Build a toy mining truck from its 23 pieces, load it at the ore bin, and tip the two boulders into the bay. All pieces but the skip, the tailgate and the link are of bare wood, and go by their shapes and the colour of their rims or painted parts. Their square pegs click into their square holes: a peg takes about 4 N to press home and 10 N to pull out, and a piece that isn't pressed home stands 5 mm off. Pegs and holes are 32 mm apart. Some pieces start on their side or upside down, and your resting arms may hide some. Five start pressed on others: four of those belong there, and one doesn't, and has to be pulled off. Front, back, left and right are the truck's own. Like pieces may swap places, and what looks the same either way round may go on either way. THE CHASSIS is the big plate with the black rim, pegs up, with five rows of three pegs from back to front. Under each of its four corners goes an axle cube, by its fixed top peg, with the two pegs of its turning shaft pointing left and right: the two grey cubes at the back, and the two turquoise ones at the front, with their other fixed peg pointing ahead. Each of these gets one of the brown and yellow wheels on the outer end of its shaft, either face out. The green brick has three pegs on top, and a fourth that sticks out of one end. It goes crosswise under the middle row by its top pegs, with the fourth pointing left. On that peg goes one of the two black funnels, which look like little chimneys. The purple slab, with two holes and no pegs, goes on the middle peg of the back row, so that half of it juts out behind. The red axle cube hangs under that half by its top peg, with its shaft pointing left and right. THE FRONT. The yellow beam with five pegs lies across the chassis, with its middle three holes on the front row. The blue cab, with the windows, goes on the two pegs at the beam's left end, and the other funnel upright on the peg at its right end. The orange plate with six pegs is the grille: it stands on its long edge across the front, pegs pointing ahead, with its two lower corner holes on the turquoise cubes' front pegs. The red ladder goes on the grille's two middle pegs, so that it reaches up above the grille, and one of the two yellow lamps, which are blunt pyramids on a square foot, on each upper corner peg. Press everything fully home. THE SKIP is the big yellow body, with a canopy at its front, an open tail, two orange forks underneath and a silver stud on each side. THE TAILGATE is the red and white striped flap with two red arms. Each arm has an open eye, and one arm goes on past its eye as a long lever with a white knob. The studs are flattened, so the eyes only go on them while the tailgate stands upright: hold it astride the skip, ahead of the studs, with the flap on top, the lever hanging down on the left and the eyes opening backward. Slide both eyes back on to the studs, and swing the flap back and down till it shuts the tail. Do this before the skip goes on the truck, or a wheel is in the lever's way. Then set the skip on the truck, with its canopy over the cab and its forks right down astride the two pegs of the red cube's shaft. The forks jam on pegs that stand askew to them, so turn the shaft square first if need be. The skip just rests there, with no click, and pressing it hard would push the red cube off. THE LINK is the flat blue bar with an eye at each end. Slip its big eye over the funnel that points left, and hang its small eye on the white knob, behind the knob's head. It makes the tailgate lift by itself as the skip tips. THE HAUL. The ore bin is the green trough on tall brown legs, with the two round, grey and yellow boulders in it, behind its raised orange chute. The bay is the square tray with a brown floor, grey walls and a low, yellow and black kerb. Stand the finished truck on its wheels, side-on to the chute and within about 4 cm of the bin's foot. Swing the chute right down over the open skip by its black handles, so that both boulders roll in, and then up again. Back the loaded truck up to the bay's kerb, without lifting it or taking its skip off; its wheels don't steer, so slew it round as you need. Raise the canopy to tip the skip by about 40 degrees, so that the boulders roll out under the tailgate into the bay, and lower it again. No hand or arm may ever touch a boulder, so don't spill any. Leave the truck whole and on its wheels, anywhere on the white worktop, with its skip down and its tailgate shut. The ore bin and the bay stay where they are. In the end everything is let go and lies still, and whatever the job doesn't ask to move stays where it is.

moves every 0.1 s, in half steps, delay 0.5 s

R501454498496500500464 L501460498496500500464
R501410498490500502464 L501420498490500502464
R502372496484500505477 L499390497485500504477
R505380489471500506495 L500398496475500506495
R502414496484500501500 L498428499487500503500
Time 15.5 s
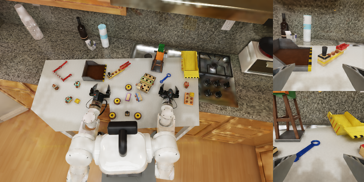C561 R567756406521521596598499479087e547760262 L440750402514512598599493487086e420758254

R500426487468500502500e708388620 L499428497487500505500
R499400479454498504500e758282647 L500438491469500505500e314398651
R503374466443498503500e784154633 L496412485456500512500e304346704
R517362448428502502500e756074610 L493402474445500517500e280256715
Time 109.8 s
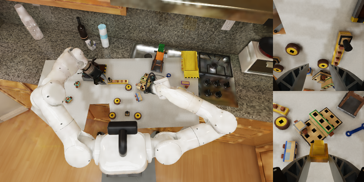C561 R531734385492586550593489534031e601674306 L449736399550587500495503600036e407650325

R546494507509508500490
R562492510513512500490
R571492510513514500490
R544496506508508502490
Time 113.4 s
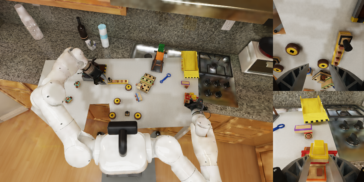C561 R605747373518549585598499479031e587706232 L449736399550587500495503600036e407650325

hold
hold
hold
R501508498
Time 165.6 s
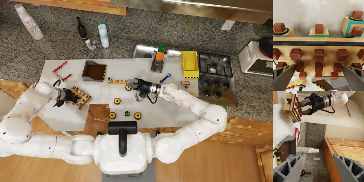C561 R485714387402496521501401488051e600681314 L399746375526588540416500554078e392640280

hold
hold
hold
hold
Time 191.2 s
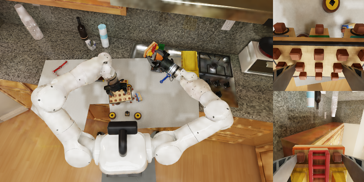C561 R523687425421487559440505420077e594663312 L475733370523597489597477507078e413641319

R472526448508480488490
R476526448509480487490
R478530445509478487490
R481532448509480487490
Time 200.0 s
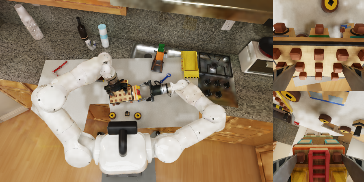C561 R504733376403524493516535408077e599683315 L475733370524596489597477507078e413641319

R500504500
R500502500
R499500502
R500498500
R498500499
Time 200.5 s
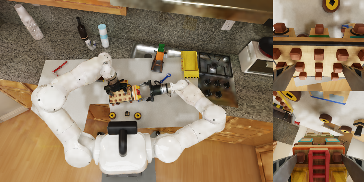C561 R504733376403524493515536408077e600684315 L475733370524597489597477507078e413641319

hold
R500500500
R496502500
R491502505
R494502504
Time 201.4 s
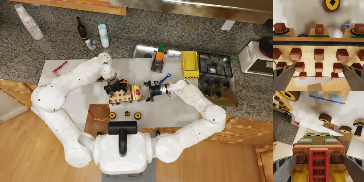C561 R503733376403524493515535408077e600684315 L474734370523597489597478507078e413641319

L504498500
L503498499
hold
hold
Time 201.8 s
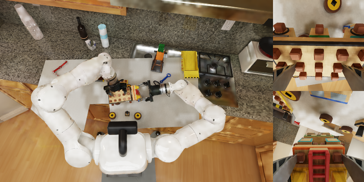C561 R502733376403524493515536408077e600685315 L474734370523597489597478508078e413641319

hold
R507498499
R513498500
R515496501
R516496503 L495502502
R518494504 L495502502
R515492505 L495502502
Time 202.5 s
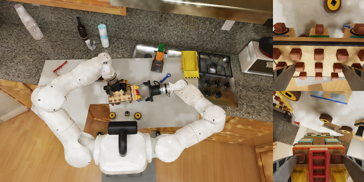C561 R502733376403524493515535408077e600685315 L474734370523597489597478508078e413641319

R511492505 L495502502
R506494505 L496502503
R503494504
R501494503
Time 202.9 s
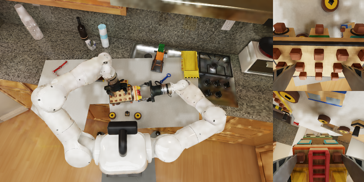C561 R505734375403524492516535408077e600686314 L475733370524596489597477507078e413641319

R501494503
R501494503
R501496503
hold
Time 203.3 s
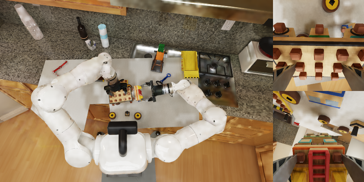C561 R507733376403524493516535408077e600686314 L475733370524597489597477507078e413641319

hold
hold
R499482493499500502490
R496466485
R495474488
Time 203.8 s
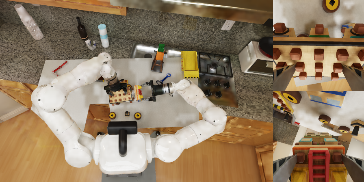C561 R507733376403524493516535408077e601686313 L475733370523597489597477507078e413641319

R495492493
R497502496
R497502496
R499502497
hold
R497510501
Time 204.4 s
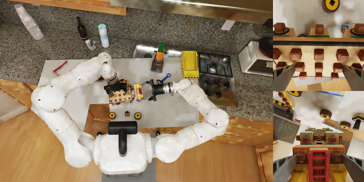C561 R507728375403523493515536408077e602685311 L475733370523597489597477507078e413641319

R494516504
R494520504
R496520504
R496518504
R496518504
R497516505498502499490
R499510502
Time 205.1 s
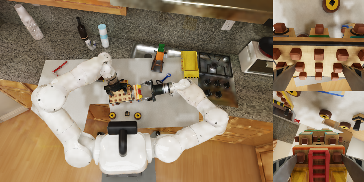C561 R505729375403523493515535408077e601685312 L475733370523597489597477507078e413641319

R500506500
R500506500
R500504500
R500504500
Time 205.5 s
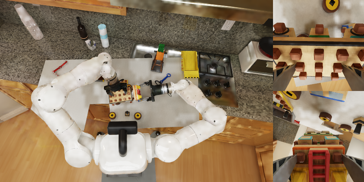C561 R504732376403523493515535408077e600685314 L475733370523597489597477507078e413641319

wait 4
R502502501
R502504501
hold
hold
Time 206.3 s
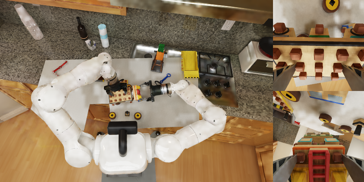C561 R504733376403523493515535407077e600686314 L475733370523597489597477507078e413641319

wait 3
R500498500
R498498499
R496500498
hold
R496498498
hold
R496500498
hold
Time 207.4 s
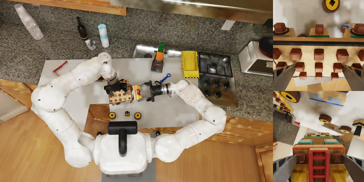C561 R504733376403523494515535407077e600686314 L475733370523597489597477507078e413641319

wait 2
R498500499
R496498498
R497498496
R499500497
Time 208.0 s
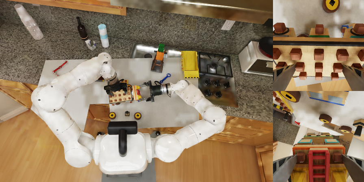C561 R504733376403523493515535407077e600686314 L475733370523597489597477507078e413641319

hold
R496502503
R491502505
R494502504
L504498497
L504498497
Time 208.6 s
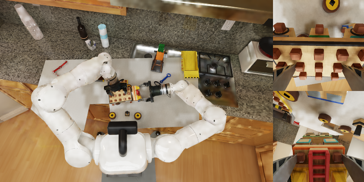C561 R503733375403523493515534407077e600686314 L475733370523597489597477507078e413641319

L504498497
L504498497
hold
hold
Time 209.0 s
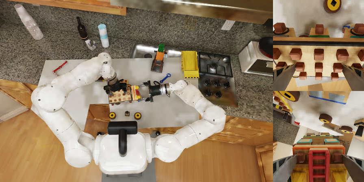C561 R502734376403523493515535407077e600686315 L474734370523597489597478508078e413641319

hold
hold
R495502497 L500500500
R490502497 L502498501
R488502496500498500490 L509496500499500497490
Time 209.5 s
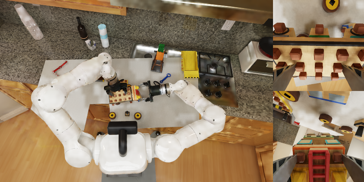C561 R502734376403523493515535407077e600686315 L475733370523597489597477508078e413641319

R489502495 L518494500499500493490e480520513
R489502495 L522492500500500491490e475524514
R487502494 L530490499500502491490
R490502493 L523490498499502493490
R492500494 L523490498499500493490
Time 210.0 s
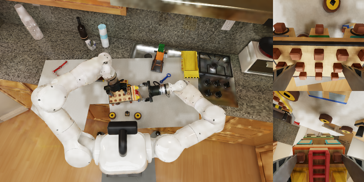C561 R501734376403523493515535407077e600686315 L474733370523597489597478507078e412641319

R494500495 L517492497500500496490
R497500496 L513496497
R499500497 L508496497499500497490e487516509
L508496497e486518511
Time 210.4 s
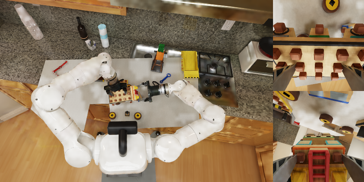C561 R500734376403523494515535407077e599686315 L475733370524597489597477507078e410644320

R500500500 L504498500500502500490
R504500502501502498490 L498502499
Re504508493
hold
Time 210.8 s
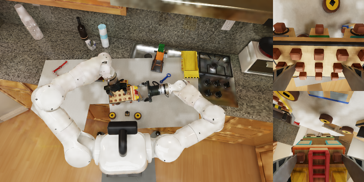C561 R500734376403523493515535407077e599686316 L475733370524597489597477508078e409644320

hold
hold
hold
R502500501500500500514
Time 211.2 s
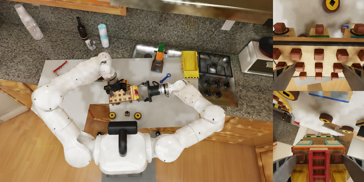C561 R500734376403523493515535407077e599686316 L475733370524596489597477507078e408646321

R502500501500500500511
R502500501500500500509
hold
hold
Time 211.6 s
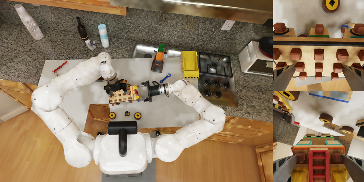C561 R500734376403524494515535407077e600686315 L475733370524596489597477507078e408646321

hold
hold
R528494503
R558486504498500499500
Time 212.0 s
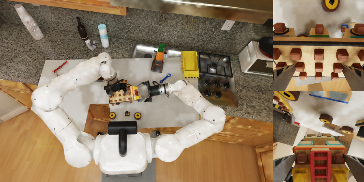C561 R500734376403524494514535407086e600686315 L475733370524596488597477507078e408646321

R571482510498504499500
R544486510485510499500
R522496509471516499500
R512502504466518497500 Le492514507
R509504500465518498500 Le491514509
R505502503467518499500
R507504504467518499500
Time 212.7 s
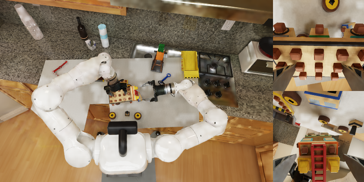C561 R511732376403524494513531406086e602687311 L475733370524596489597477507078e407646321

R507502504466518501500
R507502504466518501500
R507504504468518502500
R507502504467520504500
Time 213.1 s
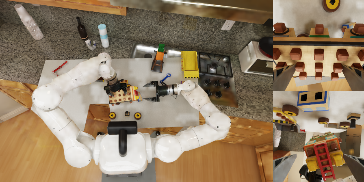C561 R514733378403525501501508400086e604687306 L475734370524596488597477507078e406648322

R508504502465520503500
R508504502467518504500
R505502503473514505500 L489482522499494502490
R505504503479512503500 L479464543499490502490e508504511
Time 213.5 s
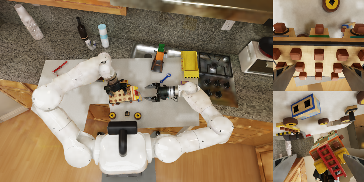C561 R516734379404526508487483402086e605688301 L475733370524596489597477507078e406647322

R504502502479512503500 L475454559502488501490e510504512
R502500501486508502500 L487468540501492498490
R502500501485510504500 L495472542500484500490
R505502503478514505500 L497468552497474501490
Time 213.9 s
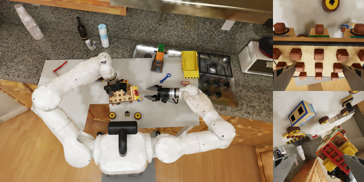C561 R518735380405527515475459412086e607689296 L474733370524596488597477508078e406648322

R504504502480512504500 L496470554500474500490
R505502503478514505500 L503476553500470500490
R507504504470518507500 L512482553497464501490e547490512
R507504504467518508500 L518486554498462499490e552488512
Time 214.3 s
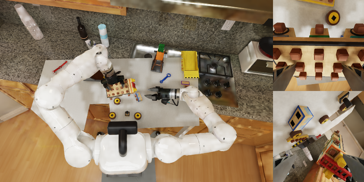C561 R520736380406527519469447421086e607690294 L471726379524597490596478515078e408648324

R507504504469518509500 L516488553498460499490
R509504504469520509500 L522492546498460499490
R508504502469520509500 L529498541498460499490
R506502501471518510500 L531502537497460496490
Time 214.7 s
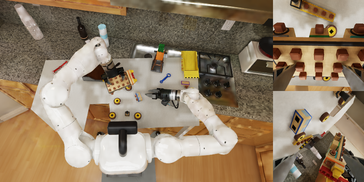C561 R522737381407528524463433435086e608692290 L471720389526596493591478535078e414648327

R507502504470518512500 L532502536497462496490
R507502504470518512500 L532506534496462496490e538502510
R507504504470520512500 L538508532496462496490e539502508
R508506502469520514500e501492485 L532510534496460498490
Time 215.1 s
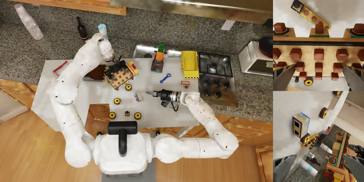C561 R524739382409529531460418459086e608694285 L476719398528596499577479560078e423647330

R506506501471518514500e500488487 L534508530496462496490
R508510502469518514500 L538510528496462494490
R508508502471520514500 L537512529496462494490
R508506502471520514500 L538514528495462493490
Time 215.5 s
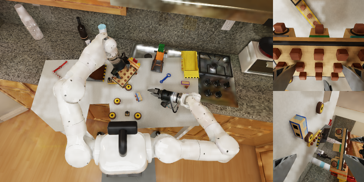C561 R526739384412529538463408485086e608695281 L483720405530595504557479580078e429648332

R508506502471518514500 L539514526495462493490
R507504504471518517500 L539514524495462493490
R507506504471520517500 L543514521495464491490
R508508502471520517500 L544518519495464491490
